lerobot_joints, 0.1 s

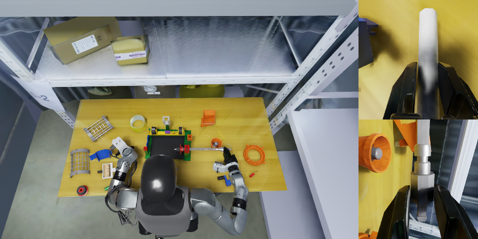R joints 19 -41 -28 -12 -44 -29 10, 256 -295 134, 94 18 -29, 27 9 96, 22. L joints -22 34 -6 -11 -76 27 78, 298 268 32, 49 51 -70, 72 -69 0, 21. Camera -82 -38 1116, 46 -2 -89, 0 -100 2
{"right_j1.pos": 18.5, "right_j2.pos": -41.4, "right_j3.pos": -28.1, "right_j4.pos": -11.9, "right_j5.pos": -43.9, "right_j6.pos": -28.6, "right_j7.pos": 9.8, "right_grip.pos": 27, "left_j1.pos": -22.0, "left_j2.pos": 33.7, "left_j3.pos": -5.8, "left_j4.pos": -10.9, "left_j5.pos": -76.4, "left_j6.pos": 26.6, "left_j7.pos": 78.4, "left_grip.pos": 25}

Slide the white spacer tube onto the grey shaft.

{"right_j1.pos": 18.5, "right_j2.pos": -41.4, "right_j3.pos": -28.1, "right_j4.pos": -11.9, "right_j5.pos": -43.9, "right_j6.pos": -28.6, "right_j7.pos": 9.8, "right_grip.pos": 0, "left_j1.pos": -21.0, "left_j2.pos": 38.8, "left_j3.pos": -2.8, "left_j4.pos": -19.4, "left_j5.pos": -86.2, "left_j6.pos": 33.8, "left_j7.pos": 80.3, "left_grip.pos": 0}
